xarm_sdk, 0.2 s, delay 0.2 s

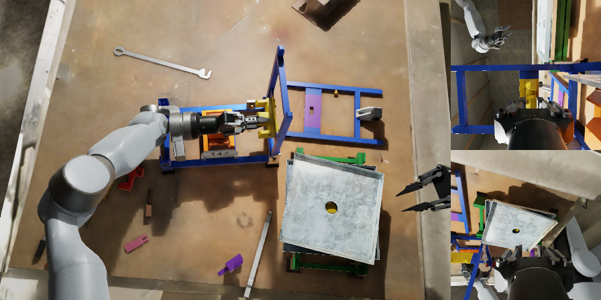R 385 -320 217, -22 61 -76, -96 -28 5, 33. L 589 -10 126, 14 -99 0, 0 0 -100, 22. Camera 156 56 1149, 32 3 -95, 8 -100 0
right.set_servo_cartesian([385.3, -319.7, 217.3, 176.6, 40.5, -75.8])
right.set_gripper_position(275)
left.set_servo_cartesian([588.9, -9.9, 125.6, -90.1, 0.2, -171.8])
left.set_gripper_position(183)

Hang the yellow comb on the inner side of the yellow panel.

right.set_servo_cartesian([385.4, -319.7, 217.3, 176.6, 40.5, -75.7])
right.set_gripper_position(274)
left.set_servo_cartesian([589.1, -11.0, 125.2, -90.2, 0.2, -172.0])
left.set_gripper_position(348)
